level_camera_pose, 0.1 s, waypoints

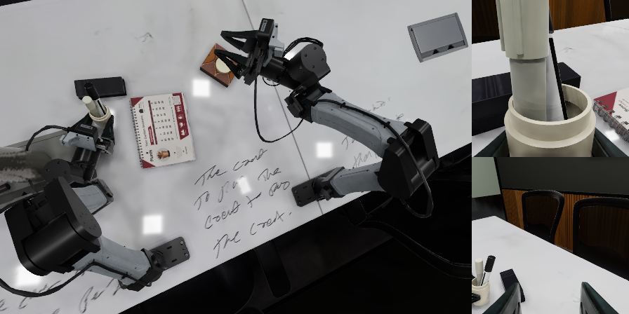R 93 521 283, -95 -4 31, 30 5 95, 43. L -206 735 154, 24 11 96, 97 -1 -24, 49. Camera 775, 22 97 7, 97 -22 0
R523630321405496531530505595043 L448684289524511596597499476049

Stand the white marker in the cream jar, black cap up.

R523630321405496531531505595044 L448685289524512596597497477062
